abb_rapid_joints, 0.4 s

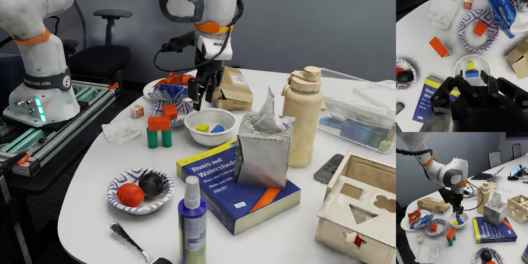R joints -9 9 15 -141 2 142 22, 443 61 116, -14 5 -99, 32 95 0, 57. Camera 689 -820 577, -24 82 -52, 96 28 0
MoveAbsJ [-8.7,8.6,14.9,-140.8,2.1,142.3,22.4], vmax, fine, tool0;
g_MoveTo 57.4;

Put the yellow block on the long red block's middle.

MoveAbsJ [-8.3,14.1,15.2,-135.3,-1.5,139.6,15.6], vmax, fine, tool0;
g_MoveTo 57.5;
